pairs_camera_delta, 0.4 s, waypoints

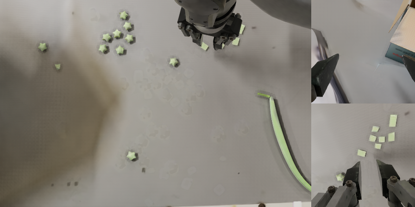R 88 -98 856, 9 22 97, 96 24 -14, 25. L -725 -16 680, 45 -56 70, 86 47 -19, 88. Camera 857, -8 -22 -97

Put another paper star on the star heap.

R: position x=-57 y=+21 z=+7 rotation rx=+0.1 ry=-0.9 rz=-1.3 grip=+1
